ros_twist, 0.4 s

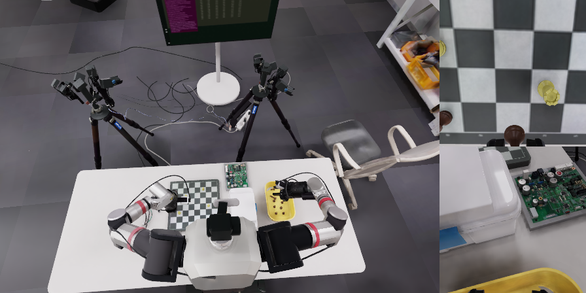R 316 -338 176, 22 72 -66, 96 -29 0, 30. L 291 274 88, -1 -9 -100, -100 -4 1, 11. Camera -90 7 1497, 48 -2 -88, -6 -100 -1

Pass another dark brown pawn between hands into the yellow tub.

right_twist: {linear: {x: -0.043, y: 0.052, z: 0.128}, angular: {x: 0.50, y: -0.10, z: 0.11}}
right_gripper: {position: 0.030}
left_twist: {linear: {x: -0.009, y: -0.169, z: 0.162}, angular: {x: -1.08, y: 0.06, z: -0.10}}
left_gripper: {position: 0.000}
